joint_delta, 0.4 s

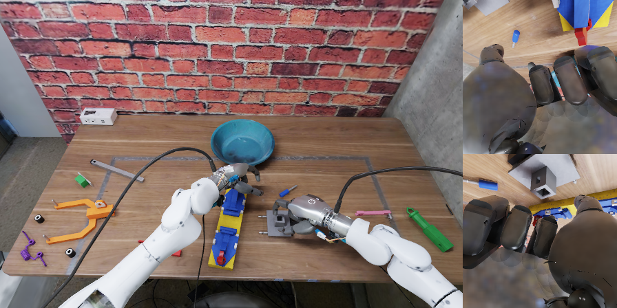R joints -63 -61 -17 -106 -27 20 3, 470 -133 87, 6 57 -82, -94 -24 -23, 40, tips -22 -131 249, -19 -180 249, -3 -137 150, 18 -140 143, 34 -151 127. L joints 35 24 41 -107 32 36 -15, 577 -68 118, -2 -62 -78, 98 14 -14, 47, tips -50 138 239, -49 193 239, -19 146 142, 0 150 131, 19 159 122. Camera 41 8 890, 66 1 -75, 2 -100 0

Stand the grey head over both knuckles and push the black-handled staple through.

R456459560475587391581502t500499500i500501500m500500500 L603529517485498345634503t500501500i500499500
